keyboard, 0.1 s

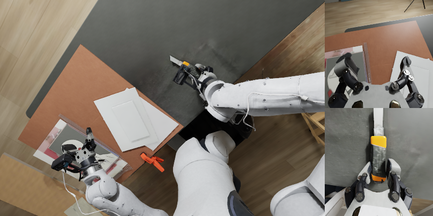R 139 741 -198, -23 97 12, 46 0 89, 42. L -357 633 -434, -50 57 65, 79 0 61, 120. Camera 752, 0 90 -44, 100 0 0

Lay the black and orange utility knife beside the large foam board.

R> r6 x20
